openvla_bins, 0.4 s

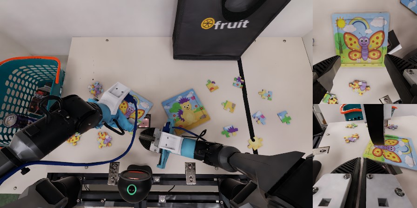R -47 120 540, -88 -10 46, 24 -93 27, 4. L -129 41 538, 13 7 99, 85 50 -15, 94. Camera 585, -1 -28 -96

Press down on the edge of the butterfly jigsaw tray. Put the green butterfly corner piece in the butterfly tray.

128 129 128 128 129 128 10 128 128 128 128 128 128 255
